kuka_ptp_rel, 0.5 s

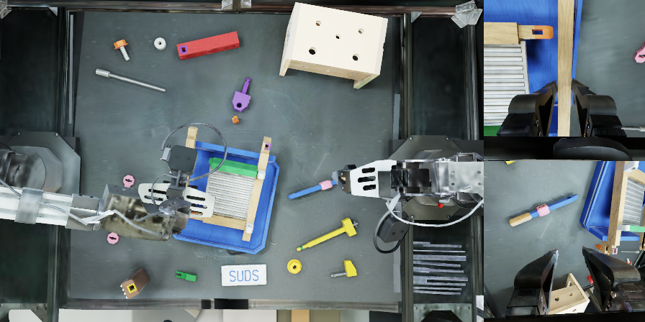R joints 0 -37 51 0 53 -94, 4 -224 157, 0 39 -92, -8 92 38, 34. L joints -12 8 21 15 63 -101, -31 116 82, 23 0 -97, 16 99 4, 17. Camera -4 -1 859, 5 -2 -100, 1 -100 2

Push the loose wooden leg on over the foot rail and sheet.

R: GRIP(34.2)
L: PTP_REL {A1 0.07, A2 2.03, A3 -3.11, A4 -0.14, A5 0.99, A6 0.36}
L: GRIP(0.0)
